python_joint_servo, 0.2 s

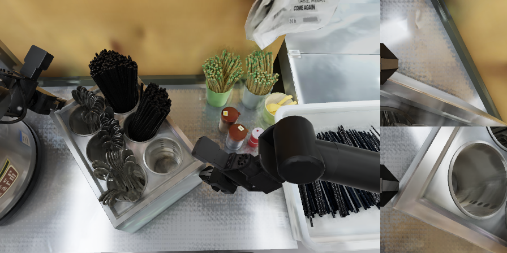R joints -60 -38 76 -120 -87 61 -26, 337 16 163, 19 47 -86, 90 -43 -3, 0. L joints -74 64 -75 -77 53 54 -30, 552 441 202, 39 -18 -90, -49 -87 -3, 0. Camera 155 62 864, 43 -1 -90, -1 -100 0
right.servo_j([-1.048, -0.669, 1.330, -2.086, -1.510, 1.071, -0.448])
right.gripper.move(0.000)
left.servo_j([-1.285, 1.113, -1.306, -1.343, 0.917, 0.950, -0.517])
left.gripper.move(0.000)

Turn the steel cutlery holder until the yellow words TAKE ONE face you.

right.servo_j([-1.095, -0.682, 1.330, -2.063, -1.418, 1.061, -0.323])
left.servo_j([-1.264, 1.160, -1.306, -1.407, 0.956, 0.973, -0.507])
